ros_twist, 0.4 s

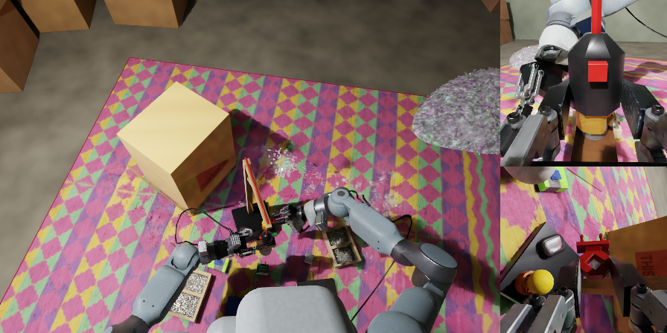R 473 -32 225, 3 82 -58, 43 51 75, 26. L 367 -2 339, 20 -98 0, -98 -20 0, 38. Camera 42 43 1476, 48 0 -88, -3 -100 -2

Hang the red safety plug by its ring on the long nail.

right_twist: {linear: {x: 0.047, y: 0.098, z: -0.049}, angular: {x: -0.22, y: -0.55, z: 0.18}}
right_gripper: {position: 0.000}
left_twist: {linear: {x: 0.000, y: 0.000, z: 0.000}, angular: {x: 0.00, y: 0.00, z: 0.00}}
left_gripper: {position: 0.000}
